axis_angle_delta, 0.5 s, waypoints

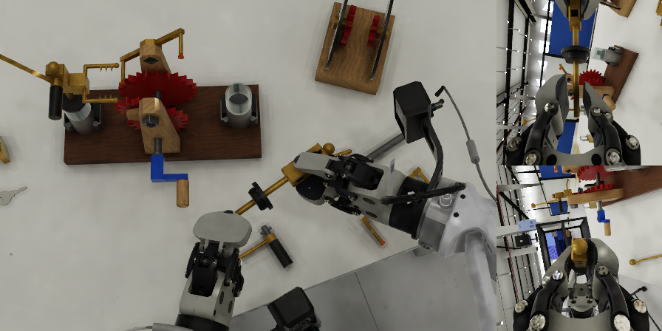R 421 -82 178, 67 70 -25, -17 -18 -97, 16. L 386 16 166, 86 -51 -7, -18 -17 -97, 19. Camera 204 50 925, 30 -9 -95, -29 -96 0

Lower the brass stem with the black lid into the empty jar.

right position: 0.4 0.1 0.2; rotation: -0.98 -0.21 -0.02 2.8; gripper: 0.0
left position: -2.9 2.4 0.5; rotation: 0.92 0.38 -0.09 0.1; gripper: 1.9
